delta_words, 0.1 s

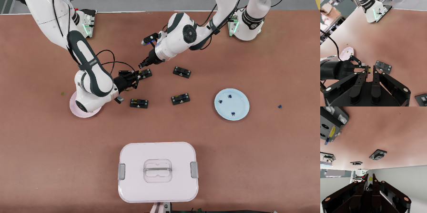R -138 929 528, 61 42 67, -74 2 67, 16. L -113 887 553, -60 79 11, 62 37 69, 18. Camera 1034, -2 94 35, 100 2 0

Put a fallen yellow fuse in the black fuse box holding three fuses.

R right 7 up 5 away 9 tipaway 4 close 16 L right 0 tipaway 0 close 1
